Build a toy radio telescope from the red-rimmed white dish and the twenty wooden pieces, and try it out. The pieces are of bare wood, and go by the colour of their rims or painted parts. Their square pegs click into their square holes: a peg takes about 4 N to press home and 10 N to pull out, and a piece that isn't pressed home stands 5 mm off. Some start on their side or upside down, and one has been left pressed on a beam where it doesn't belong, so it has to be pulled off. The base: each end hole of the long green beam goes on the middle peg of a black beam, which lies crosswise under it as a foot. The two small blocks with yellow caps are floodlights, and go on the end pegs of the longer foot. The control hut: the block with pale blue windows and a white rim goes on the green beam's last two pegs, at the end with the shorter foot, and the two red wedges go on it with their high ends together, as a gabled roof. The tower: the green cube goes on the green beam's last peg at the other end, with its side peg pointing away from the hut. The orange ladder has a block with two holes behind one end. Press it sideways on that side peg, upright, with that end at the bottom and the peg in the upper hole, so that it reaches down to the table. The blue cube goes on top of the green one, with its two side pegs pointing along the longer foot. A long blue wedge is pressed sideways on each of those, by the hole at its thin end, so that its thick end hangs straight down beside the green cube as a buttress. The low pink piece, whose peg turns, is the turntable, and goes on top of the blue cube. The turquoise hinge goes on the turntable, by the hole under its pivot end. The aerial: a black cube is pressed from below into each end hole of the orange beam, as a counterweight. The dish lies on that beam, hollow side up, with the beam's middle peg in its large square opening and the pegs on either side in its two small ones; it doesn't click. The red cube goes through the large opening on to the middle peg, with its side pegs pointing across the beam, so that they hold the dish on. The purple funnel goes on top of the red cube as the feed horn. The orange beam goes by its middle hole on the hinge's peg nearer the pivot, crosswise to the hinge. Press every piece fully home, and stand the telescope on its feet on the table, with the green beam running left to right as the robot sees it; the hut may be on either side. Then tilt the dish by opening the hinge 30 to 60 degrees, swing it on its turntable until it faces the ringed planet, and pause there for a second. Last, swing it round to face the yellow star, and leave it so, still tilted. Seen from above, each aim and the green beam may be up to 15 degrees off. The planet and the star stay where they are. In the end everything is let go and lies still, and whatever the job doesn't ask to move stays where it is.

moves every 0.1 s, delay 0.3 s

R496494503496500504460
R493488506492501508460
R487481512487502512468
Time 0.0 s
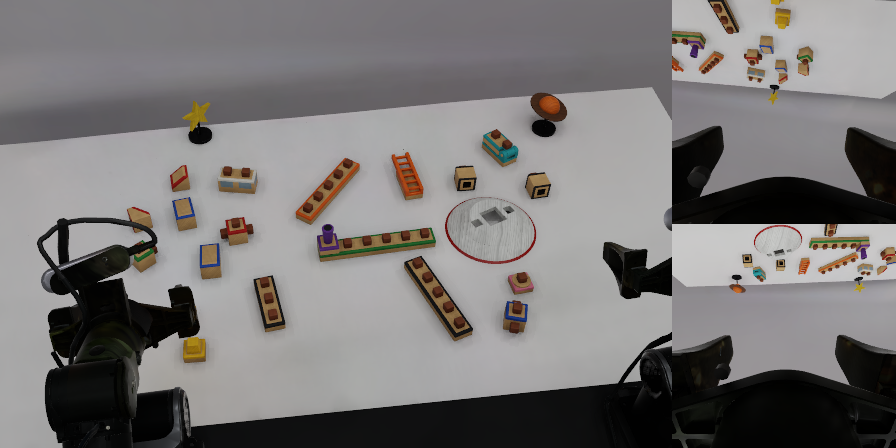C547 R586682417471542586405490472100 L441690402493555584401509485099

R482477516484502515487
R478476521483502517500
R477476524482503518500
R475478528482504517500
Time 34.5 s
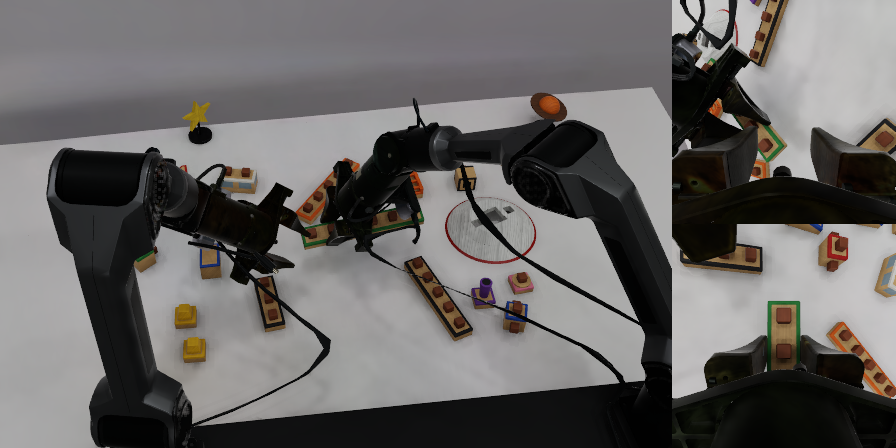C547 R491741474457589513476475594031 L481727456557574536454565440043

R474500463485499500490 L474490497510510503500
R471500459483499500490 L468489497512511504500
R479498467486499500490 L477491497509508503500
R486507474490499500490 L477491496510509503500
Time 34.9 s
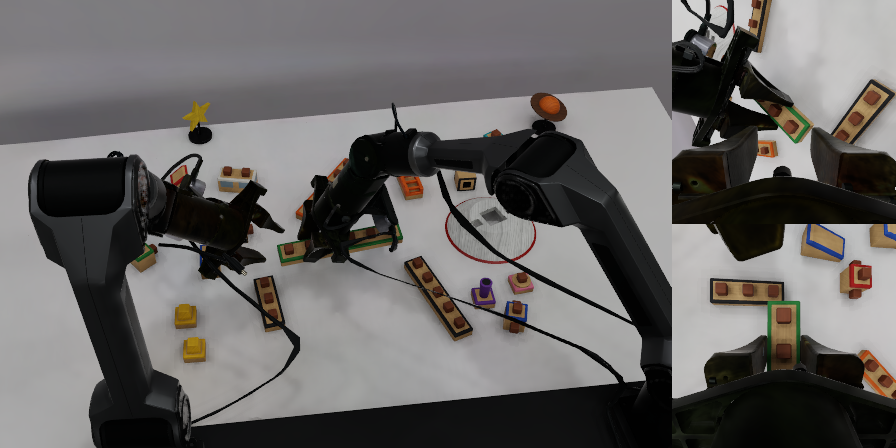C547 R483742466456590502476486596031 L471724456558571540448570451043

R491513481493500499490 L476491496510509503500
R494517486494500499490 L474490496510510503500
R494515489495500500490 L478491497509509503500
R493507491496500501490 L487492499506506502500
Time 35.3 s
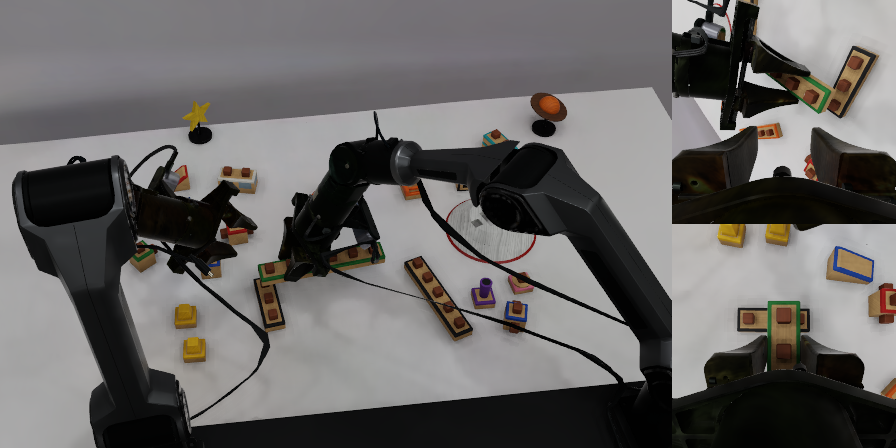C547 R478745458457590492475496597031 L461722455558569543442572463043

R493499493497500502490 L490492500506506502500
R493495495 L490492501506505502500
R493494495 L489492501506505502500
R494494495 L489492502505504502500
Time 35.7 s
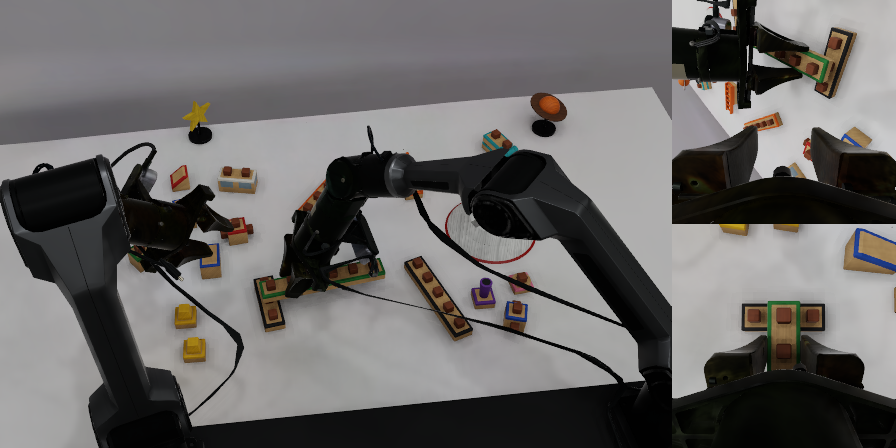C547 R478751456458590489475500597031 L456721454559568544438573471043

R495494496 L491493502505504501500
R496495496 L492493501505504501500
R498497496 L492493501504505501500
R499498497 L493494501504504501500
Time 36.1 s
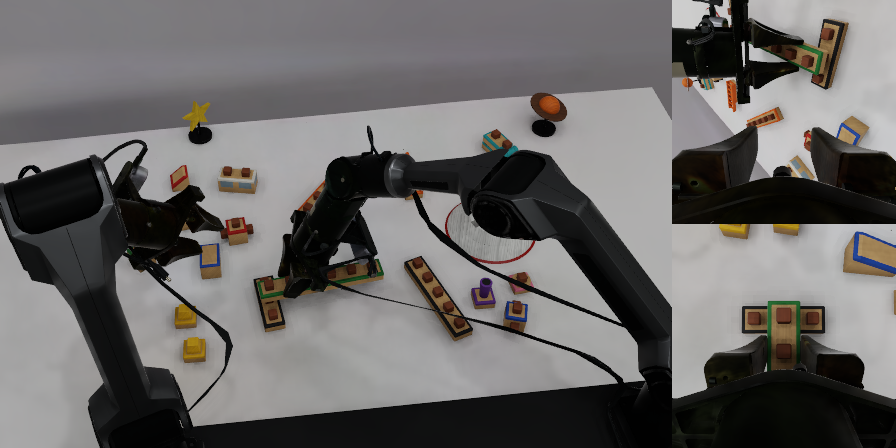C547 R477750456457590489475500597031 L452720454559567546436573476043

R500499498 L496495501503503501500
L499497501502503500500
L500498501
L500498501
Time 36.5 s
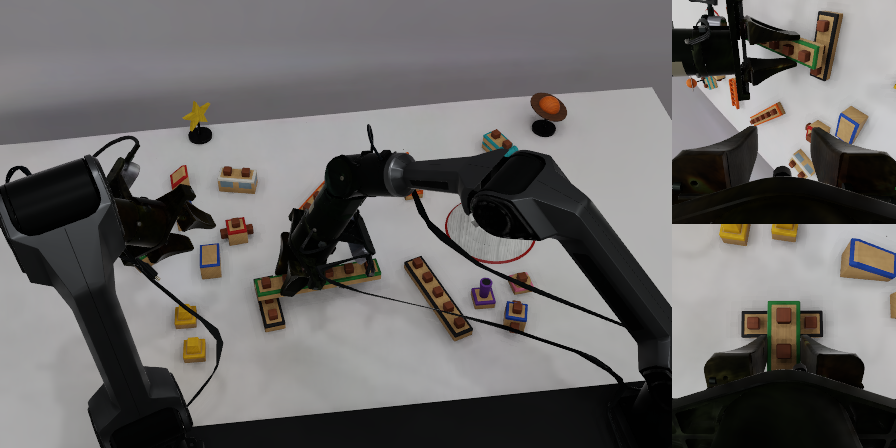C547 R476749457456589489476500597031 L449718454559566547435573480043

hold
hold
hold
hold
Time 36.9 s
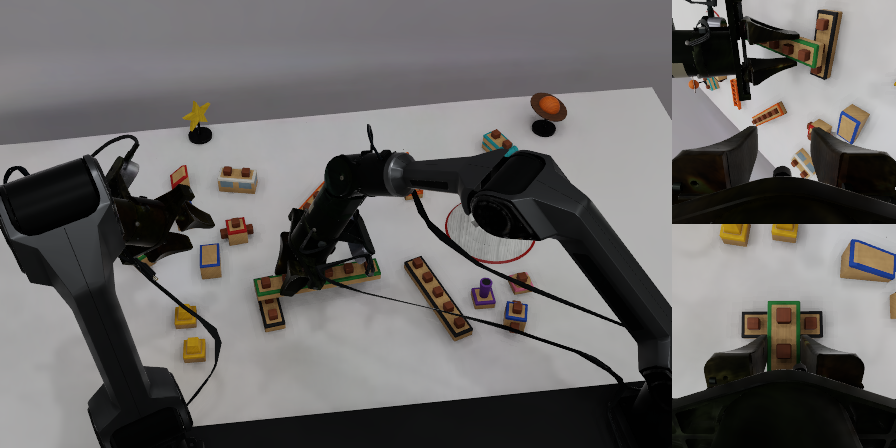C547 R476749456456589489476500597031 L449718454560565546435574482043

hold
hold
R501502499501500499490
R503504498501499498490
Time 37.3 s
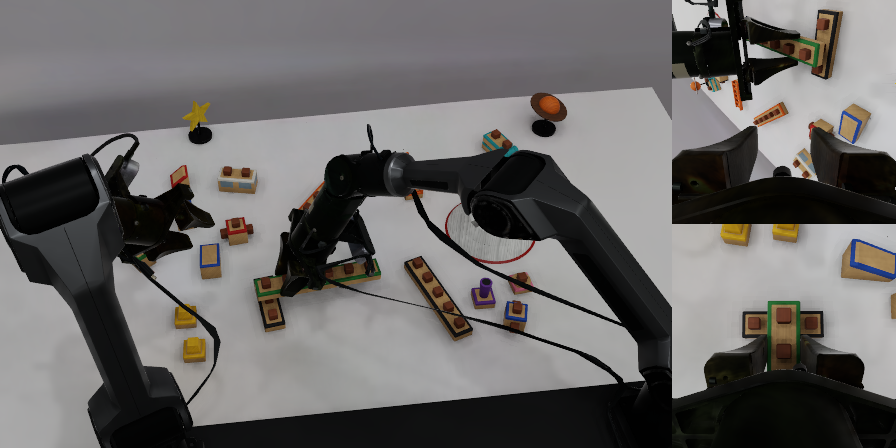C547 R476749456456589489475500597031 L449718454561565546435574482043

R503504499
R504504500
R504504501
R504505501
R504505501
R504506501
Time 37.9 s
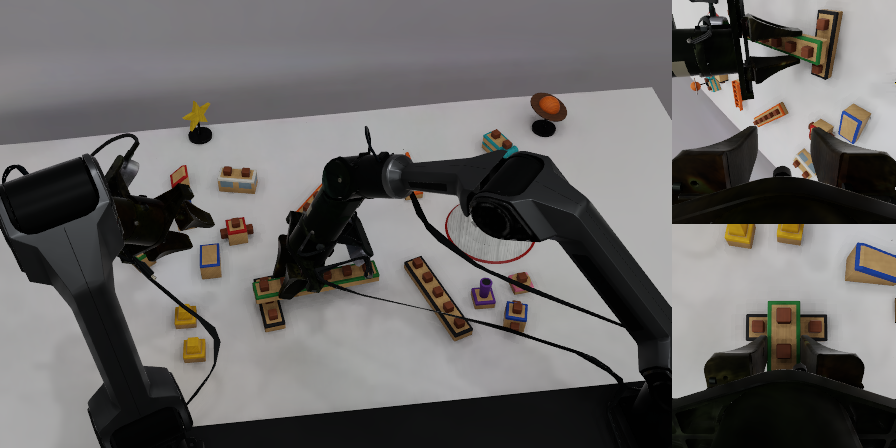C547 R476749455456589488475500597031 L449718454561565546435574482043

R503507501
R502506501
R502506500
R503507500
R503507500
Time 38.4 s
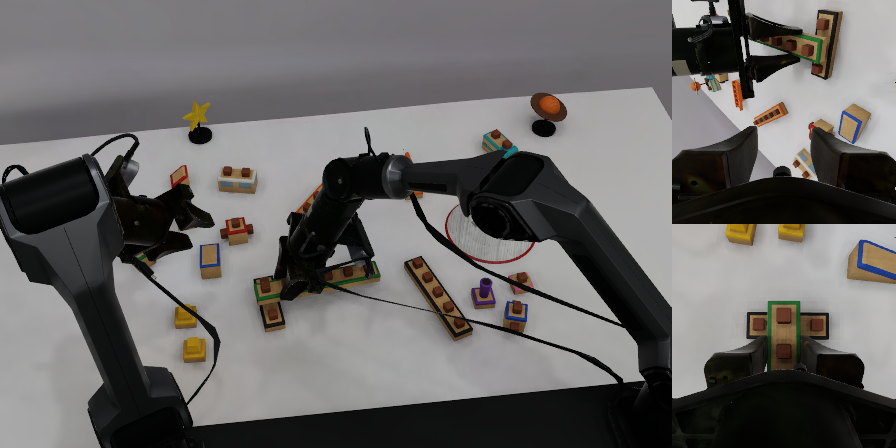C547 R476750455457590488474500597031 L449718454561565546435574482043

R502507500
R502506501
R502505501
R501505501
R501505501
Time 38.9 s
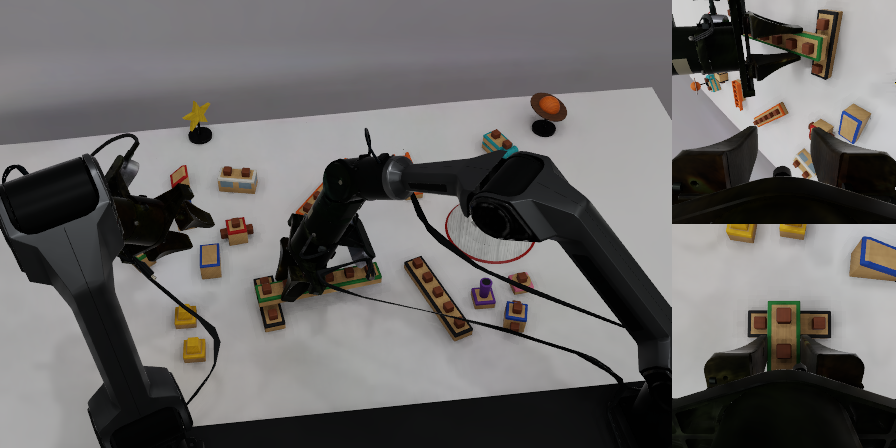C547 R477751454458590488474501597031 L449718454561565546435574482043

R501504501
R500503501
R500502501
R500502501
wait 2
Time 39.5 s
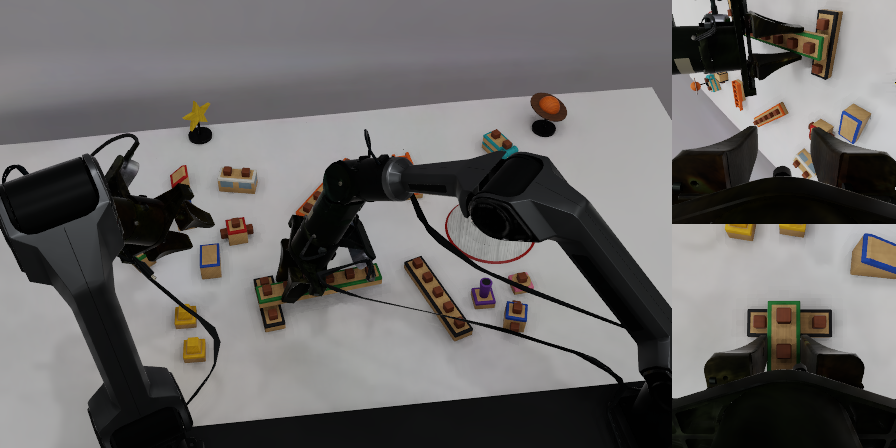C547 R477751455458590488474501597031 L449718454561565546435574482043

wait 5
R501496501
R501490502
R501493502
R500495502
R500495501
R500496501
R500496501
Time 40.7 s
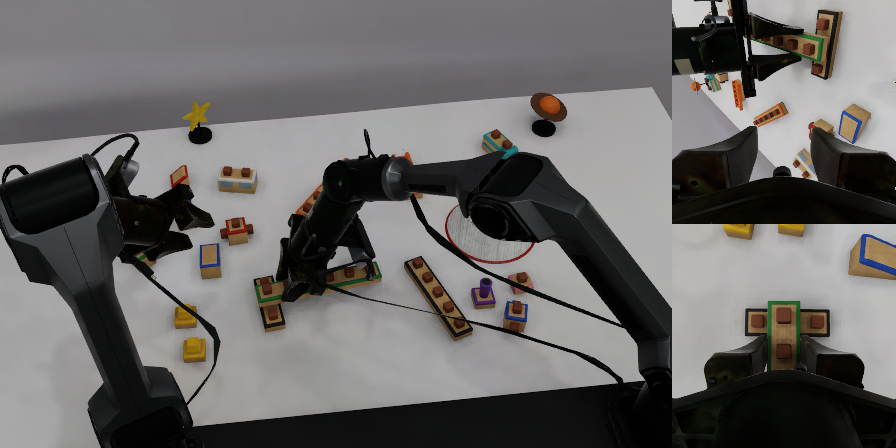C547 R477751455458590489474500597031 L449718454561565546435574482043

R500497501
R501497501
R501498500
R501499500
R501500500
R502501500
R502502500
R502501500
R502501500
R502501500
R502502500
R502501500
R502501499
R502501499
R502501499
R502501499
R501501499
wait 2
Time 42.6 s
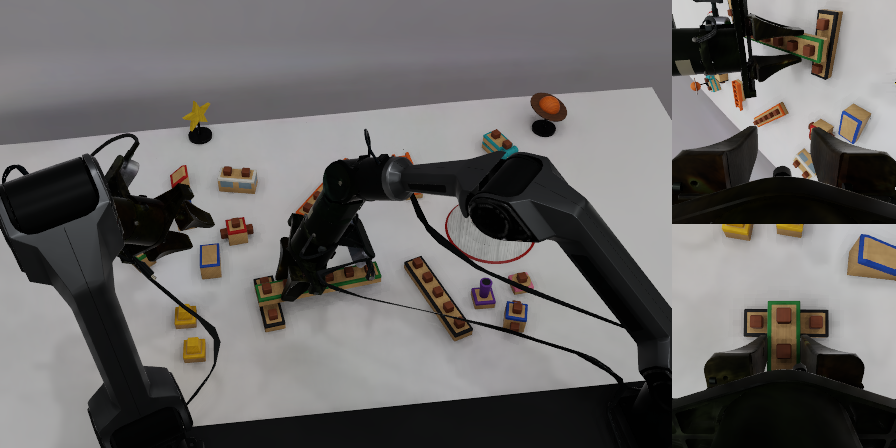C547 R477751455457590489474500597031 L449718454561565546435574483043

hold
R501497500
R500493500
R499489500
R498485499
R498489499
R498492500
R497492500
R497492500
R497492500
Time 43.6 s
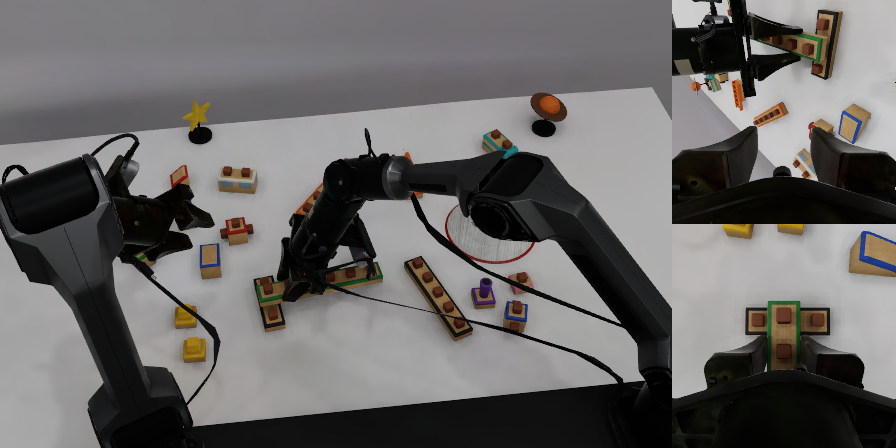C547 R477751455458590488475501597031 L449718454561565546435574483043

R497492500
R497492500
R497492500
R497492500
R497493500
R497493500
R496493500
R497494500
R497496500
R497497501
R498498501
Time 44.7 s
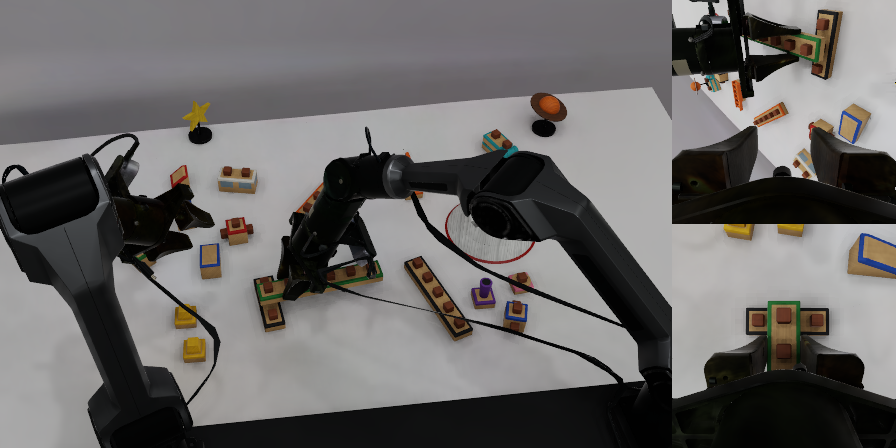C547 R477750455458590488474501597031 L449718454561565546435574483043

R498498501
hold
hold
hold
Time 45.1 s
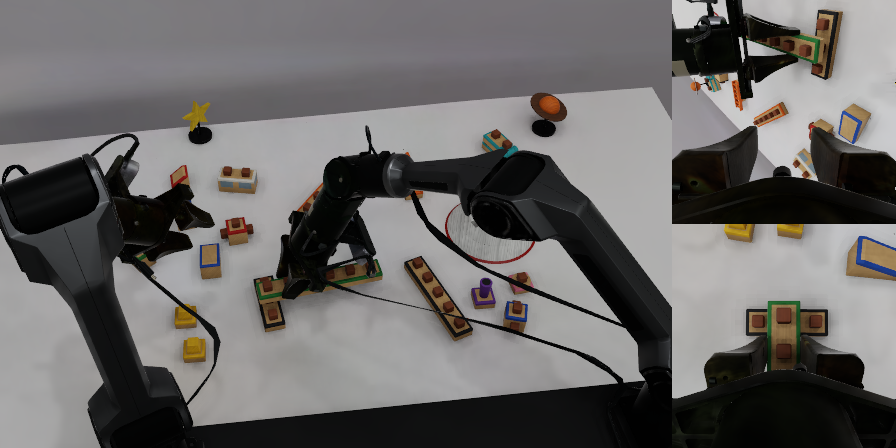C547 R477750455458590489474500597031 L449718454561565546435574483043

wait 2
R502503502
R503505503500501499490
R502505502
R502505502
R502505502
R502506501
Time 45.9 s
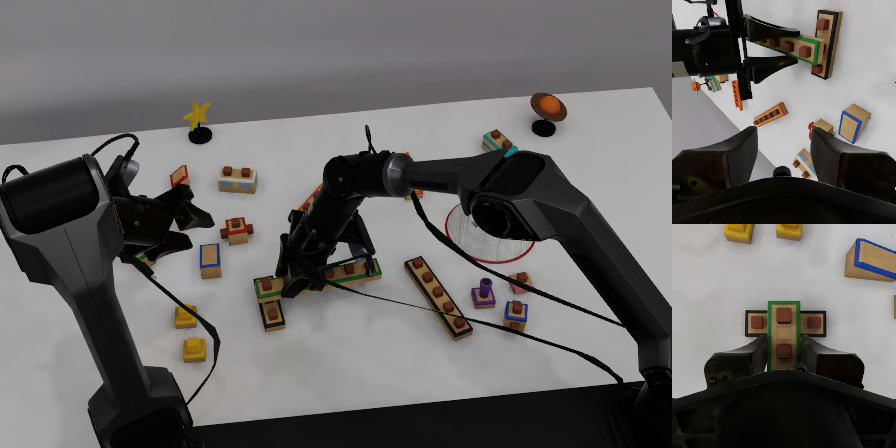C547 R477749456458590489475500597031 L449718454561565546435574483043

R502507501
R502507501
R502508501
R502508500
R502509500
R502508500
R503509500
